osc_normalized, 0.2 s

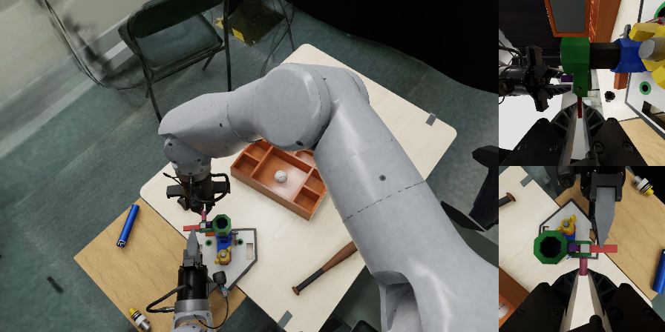R 407 -66 108, -24 11 -97, 41 91 0, 11. L 377 -17 99, 91 -41 1, 1 0 -100, 6. Camera 91 -19 902, 41 -23 -88, -48 -88 0

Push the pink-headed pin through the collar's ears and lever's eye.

[-0.024, 0.012, 0.000, 0.000, 0.000, 0.000, 1.00, 0.000, 0.000, 0.000, 0.000, 0.000, 0.000, 1.00]
